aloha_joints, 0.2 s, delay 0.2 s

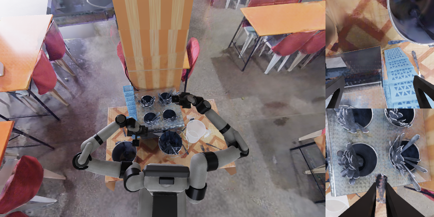R joints -46 56 -28 -126 8 35 -69, 488 -73 415, 24 51 -82, 94 10 34, 12. L joints 51 114 81 -133 13 -49 -82, 307 188 268, 1 1 -100, -2 100 1, 89. Camera -121 23 1398, 50 0 -87, 4 -100 2
[0.883, 1.996, 1.408, -2.326, 0.230, -0.851, -1.430, 0.99, -0.803, 0.973, -0.490, -2.203, 0.138, 0.611, -1.198, 0.13]

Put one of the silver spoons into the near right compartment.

[0.883, 1.996, 1.408, -2.326, 0.230, -0.851, -1.430, 1.00, -0.830, 0.897, -0.482, -2.171, 0.192, 0.686, -1.214, 0.00]
